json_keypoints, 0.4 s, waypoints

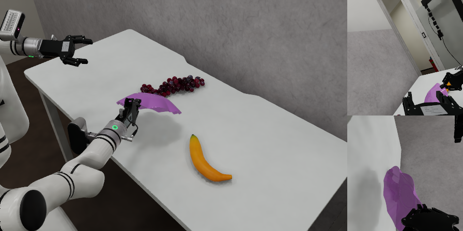R 377 -70 165, 83 54 -14, 12 8 99, 4. L 324 113 278, 69 -73 -3, -66 -60 -46, 62. Camera 16 -672 737, 47 57 -67, 77 -64 0
{"right": {"points": [277.6, -134.8, 182.1, 376.0, -71.2, 153.4, 378.8, -69.4, 177.2]}, "left": {"points": [241.4, 199.8, 281.7, 296.7, 87.8, 259.2, 350.8, 137.3, 297.0]}}

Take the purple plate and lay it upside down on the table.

{"right": {"points": [267.1, -140.7, 152.3, 364.9, -77.6, 118.0, 368.9, -74.7, 153.3]}, "left": {"points": [241.4, 200.1, 282.2, 296.4, 88.0, 259.1, 351.0, 137.8, 297.3]}}
